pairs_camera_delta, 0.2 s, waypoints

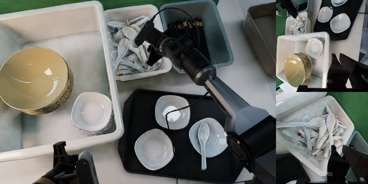R 55 -164 745, -23 -26 94, 56 -82 -9, 27. L -133 171 542, 30 -14 94, 21 97 8, 15. Camera 793, 0 -34 -94

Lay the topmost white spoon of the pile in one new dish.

R: position x=-4 y=+1 z=+44 rotation rx=-2.9 ry=+2.8 rz=+1.0 grip=+1 | L: position x=+0 y=+0 z=+0 rotation rx=-0.1 ry=-0.1 rz=+0.1 grip=+1
